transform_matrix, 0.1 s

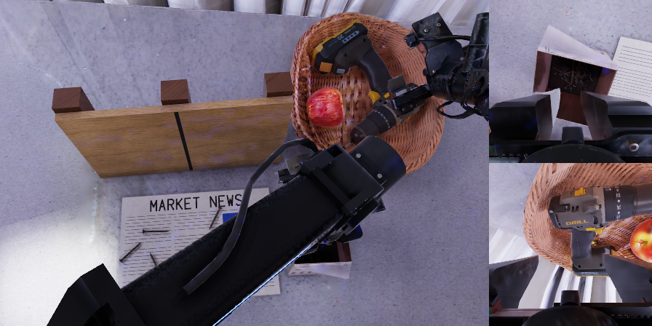R 570 -313 128, 63 9 -77, -36 91 -19, 83. L 299 -121 105, 7 -11 -99, -25 96 -12, 25. Camera 143 0 709, 42 -1 -91, -1 -100 1
right matrix: -0.687 -0.357 0.633 0.570 -0.394 0.915 0.088 -0.313 -0.611 -0.188 -0.769 0.128; gripper: 0.083
left matrix: -0.966 -0.250 0.066 0.299 -0.256 0.960 -0.109 -0.121 -0.036 -0.122 -0.992 0.105; gripper: 0.025

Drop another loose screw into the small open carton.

right matrix: -0.688 -0.357 0.631 0.570 -0.394 0.915 0.089 -0.313 -0.610 -0.187 -0.770 0.128; gripper: 0.084
left matrix: -0.966 -0.249 0.070 0.301 -0.255 0.961 -0.110 -0.121 -0.040 -0.124 -0.992 0.107; gripper: 0.026
